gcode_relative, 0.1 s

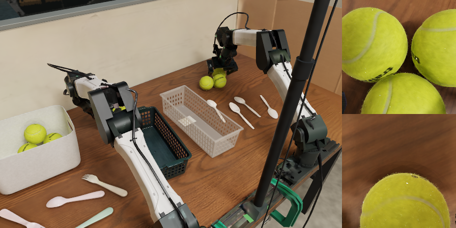R 566 -456 41, 38 -15 -91, -44 -90 -4, 92. L 581 125 46, 27 -57 -78, -93 -37 -4, 91. Camera -193 437 655, 63 -49 -60, -61 -79 1

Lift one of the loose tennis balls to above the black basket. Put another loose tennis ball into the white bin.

T1 G91 G1 X0.2 Y-0.1 Z0.4
T2 G91 G1 X0.0 Y0.0 Z0.0 A0.0 B0.0 C0.0 S91.9
